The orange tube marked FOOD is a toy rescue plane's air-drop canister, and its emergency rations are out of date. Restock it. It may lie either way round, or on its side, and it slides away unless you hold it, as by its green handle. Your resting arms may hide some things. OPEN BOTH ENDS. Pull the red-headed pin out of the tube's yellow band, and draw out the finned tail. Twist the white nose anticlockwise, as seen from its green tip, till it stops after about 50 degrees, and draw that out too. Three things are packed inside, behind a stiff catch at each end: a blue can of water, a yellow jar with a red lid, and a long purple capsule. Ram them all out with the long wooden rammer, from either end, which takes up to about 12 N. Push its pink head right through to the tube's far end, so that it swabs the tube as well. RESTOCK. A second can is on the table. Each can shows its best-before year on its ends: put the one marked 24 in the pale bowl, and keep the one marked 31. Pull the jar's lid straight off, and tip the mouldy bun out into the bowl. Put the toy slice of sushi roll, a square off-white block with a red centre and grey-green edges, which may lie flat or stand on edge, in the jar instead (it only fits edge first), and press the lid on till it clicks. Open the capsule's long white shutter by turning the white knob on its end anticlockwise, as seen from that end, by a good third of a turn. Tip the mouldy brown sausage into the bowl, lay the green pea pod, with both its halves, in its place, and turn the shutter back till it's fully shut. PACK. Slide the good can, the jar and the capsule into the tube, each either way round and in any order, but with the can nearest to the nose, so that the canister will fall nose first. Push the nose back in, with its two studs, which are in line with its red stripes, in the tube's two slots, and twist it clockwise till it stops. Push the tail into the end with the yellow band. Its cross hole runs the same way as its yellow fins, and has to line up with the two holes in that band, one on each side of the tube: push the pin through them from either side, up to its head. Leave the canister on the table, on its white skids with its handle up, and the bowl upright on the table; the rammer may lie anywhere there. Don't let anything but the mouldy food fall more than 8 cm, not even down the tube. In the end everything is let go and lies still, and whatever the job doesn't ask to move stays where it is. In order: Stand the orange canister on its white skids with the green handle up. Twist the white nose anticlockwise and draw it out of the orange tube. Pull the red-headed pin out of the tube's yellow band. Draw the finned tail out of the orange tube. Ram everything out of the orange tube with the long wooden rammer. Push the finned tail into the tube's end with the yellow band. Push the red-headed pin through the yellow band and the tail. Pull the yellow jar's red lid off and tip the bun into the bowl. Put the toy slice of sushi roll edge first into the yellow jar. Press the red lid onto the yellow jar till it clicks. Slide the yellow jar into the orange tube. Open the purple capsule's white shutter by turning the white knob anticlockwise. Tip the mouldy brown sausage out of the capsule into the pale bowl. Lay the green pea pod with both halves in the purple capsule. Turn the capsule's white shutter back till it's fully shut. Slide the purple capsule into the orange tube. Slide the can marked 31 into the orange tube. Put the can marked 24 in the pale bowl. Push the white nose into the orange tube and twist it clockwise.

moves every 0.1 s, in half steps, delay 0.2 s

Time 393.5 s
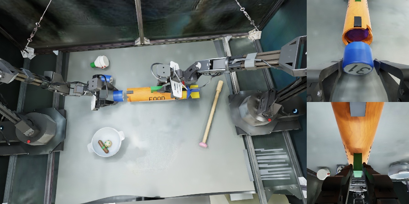C571 R501686327432573495506499400016 L456701325586551503494504600052

L520486505503504495490
L515488505504504495490
L513488506504504495490
L511488505504502495490
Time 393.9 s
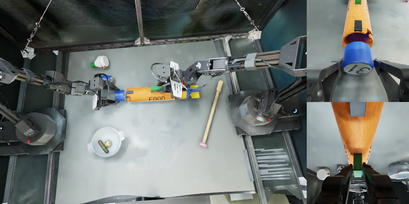C571 R501686327432573495506499400016 L458701325586550503494504600052

L511490505504502495490
L511490505504504495490
L509490504504504495490
L511488505504502495490
L511488505504502495490
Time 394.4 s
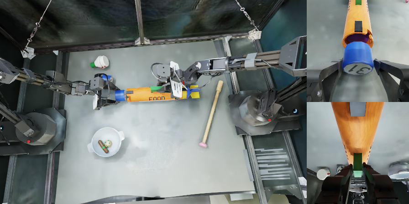C571 R501686327432573495506499400016 L458701325586550503494504600052

L509490504504504495490
L508490506504504495490
L509490504504504495490
L509490504504502495490
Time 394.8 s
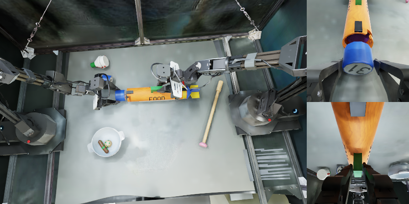C571 R501686327432573495506499400016 L458701325586550503494504600052

L510488507504502495490
L508490506504504495490
L509490504504504495490
L509490504504504495490
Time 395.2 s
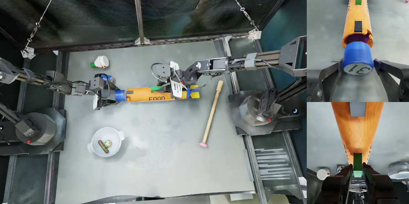C571 R501686327432573495506499400016 L458701325586550503494504600052

L511488505504502495490
L510488507504502495490
L508490506
L509488504504504495490
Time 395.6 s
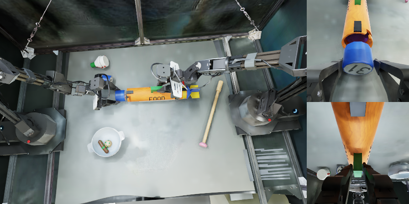C571 R501686327432573495506499400016 L458701325587550503494504600052

L509488504504504495490
L511488505504504495490
L513486506504502495490
L521486507504502495490
L529484509504502495490
L533484509504504495490
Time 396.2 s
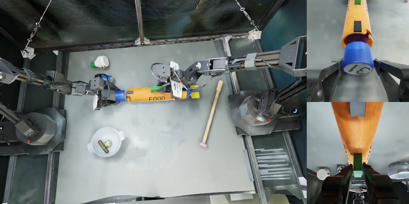C571 R501686327432573495506499400016 L458701325586550503494504600052

L538484509504502495490
L538488509504502495490
L534490507504502495490
L530488507504502495490
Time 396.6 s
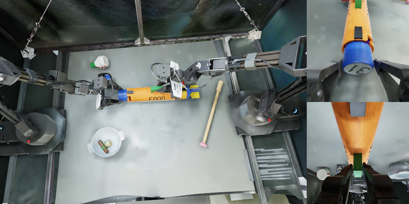C571 R501686327432573495506499400016 L463700325586550503495504600052

L528488506504502495490
L531488505503504495490
L530488507503504495490
L522488506504504495490
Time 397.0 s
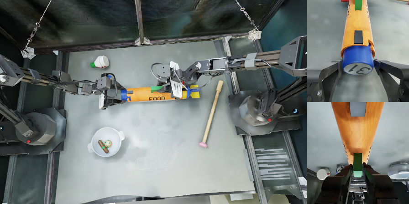C571 R501686327432573495506499400016 L465700326586550503494504600052

L514486504504504495490
L512488503504504495490
L509488504504502495490
L511486505504502495490
L511488505504502495490
L509488504504504495490
L511488505504502495490
L510488502504502495490
L511488505504502495490
L511488505504504495490
L512488503504504495490
L511488505504502495490
L511486505504502495490
L512488503504504495490
L511488505504504495490
L511488505504504495490
L511486505504502495490
L509488504504502495490
L511488505504504495490
L511486505504504495490
L509488504504502495490
L511488505504502495514
L511488505504502495510
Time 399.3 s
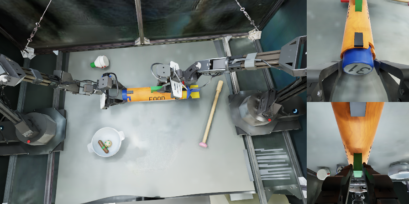C571 R501686327432573495506499400016 L466700326586550503494504600052

L511486505504504495508
L511488505504504495500
L509488504504502495500
L511486505504502495500
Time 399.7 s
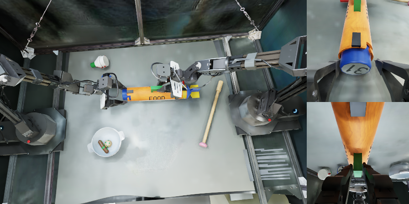C571 R501686327432573496505499400016 L466700325586550503495504600060

L511488505504502495500
L510488507504502495500
L510488507504502495500
L508488506504502495500
L508488506504502495500
L493488506504502495500
L482488505504502495500
L480486506504502495500
L482486505505502494500
L483488503505502494500
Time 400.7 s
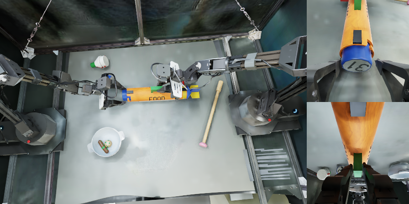C571 R501686327432573495506499400016 L464701325586550503494505600060

R501502503 L485488504505502494500
R501502503 L485490504505502494500
R500500504 L487490505503502493500
L489490504503502493500
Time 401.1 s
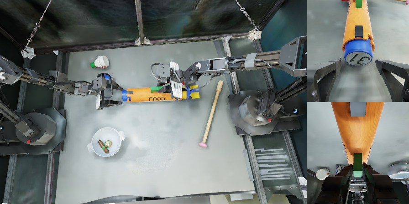C571 R501686326432573495506499400016 L460700325587549503494504600060

L492494503505502494500
L493496501505502494500
L497496503503502495500
L498496504
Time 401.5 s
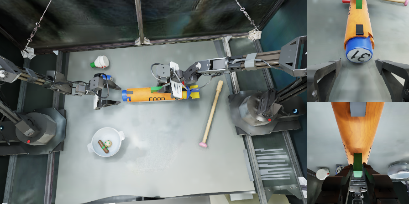C571 R501686326432573495506499400016 L459700325588546503495503600060

L498496504
L501494503
L501496503
L501496503
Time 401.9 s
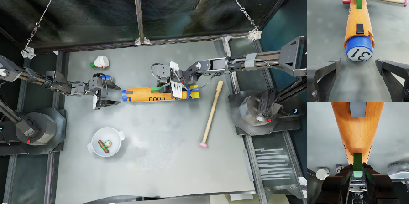C571 R501686327432573495506499400016 L458700325589546503495504600060

L501496503
L501494503
L503494503
L503494503
L501496503
L501496503
L501496503
L503494503
L501494503
L501496503
L501496503
L501496503
L501496503
L501496503503500499460
L501496503503500499460
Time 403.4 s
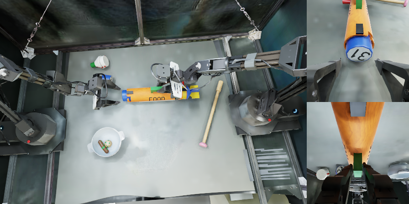C571 R501686327432573495506499400016 L458700325589546503495504600060

L502496501503502499460
L502494501503502497472
L502496501503502499485
L502496501
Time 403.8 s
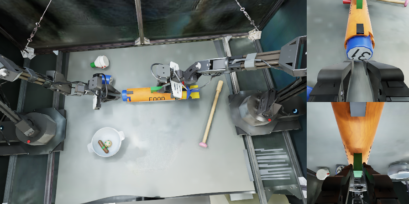C571 R501686327432573495506499400016 L458700326589546503495503600000

hold
L502496501
L502496501
L502496501
L502494501
L502496501
L502496501
L502494501
L507500499
L512504497
L528506497
L545504499
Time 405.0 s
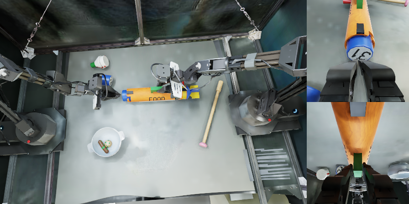C571 R501686327432573495506499400016 L459701325589546504494504600000

L554500503
L556496504
L553492505504504495500
L551490504504504495500
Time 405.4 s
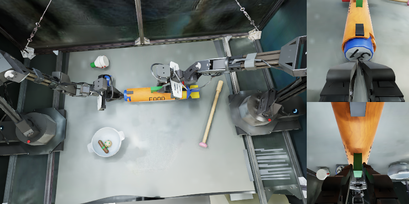C571 R501686327432573495506499400016 L465703326588547504494503600000

L543490502
L537492502
L522492501
L511490501
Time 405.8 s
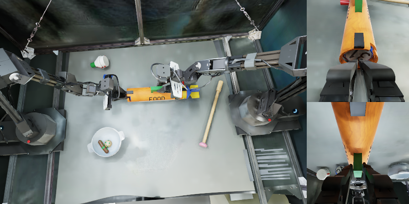C571 R501686327432573495506499400016 L470702326588546504494503600000

L491490500
L480490500
L473490501
L476488504
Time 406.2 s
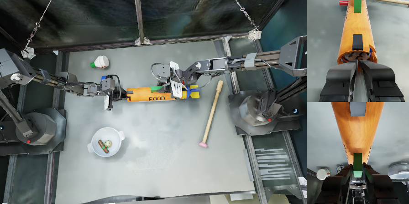C571 R501686327432573495506499400016 L469703325589546503495503600000

L483490503
L486490502
L486490502
L486488502
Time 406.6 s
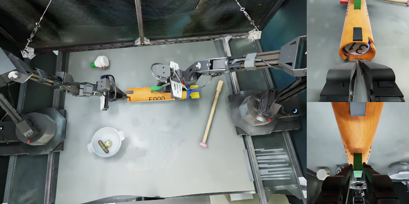C571 R501686327432573495506499400016 L465703325589546503495503600000

L485488504
L488488503
L492490503
L497490501
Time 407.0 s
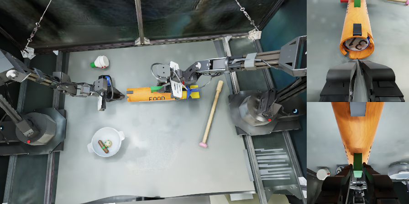C571 R501686327432573495506499400016 L462703325589546503495503600000

L501490503
L503490503
L503490503
L503490503
L501490503
L501490503
L501492503
L501492503
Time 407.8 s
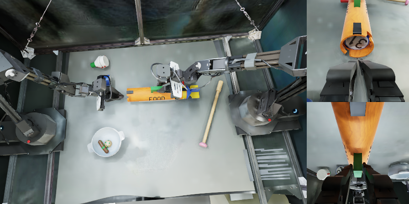C571 R501686327432573495506499400016 L462702325589546503495503600000

L503492503
L502492501
L501492503
L501494503
L502494501
L501494503
L501494503
L502494501
L497488503503500499540
L492484503504500500540
L484478506509498504540
L479474508516498508531
L474472512524496515518
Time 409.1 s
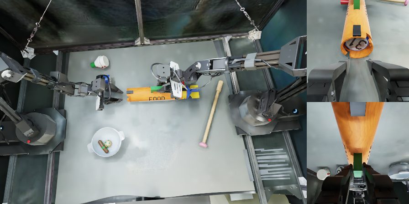C571 R501686327432573495506499400016 L460700325588546504495500600043

L474472514530496521507
L475472517535496525500
L476472518536496528500
L474474523532492530500
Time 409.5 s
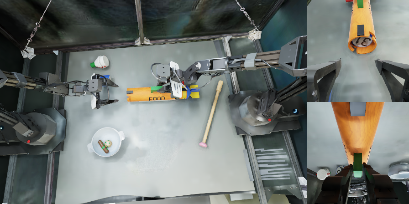C571 R501686327432573495506499400016 L455696328582555515493483598060

L474472528530490531500
L472472531523488535500
L477466536519488535500
L480466539513486539500
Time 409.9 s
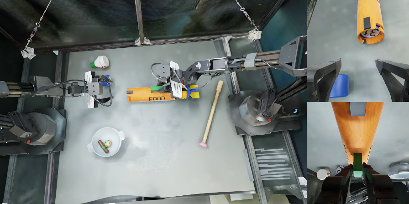C571 R501686327432573495506499400016 L449692332568567530494464593060

L481466540508486539500
L484470534496486538500
L486474531488484536500
L489480528480484535500
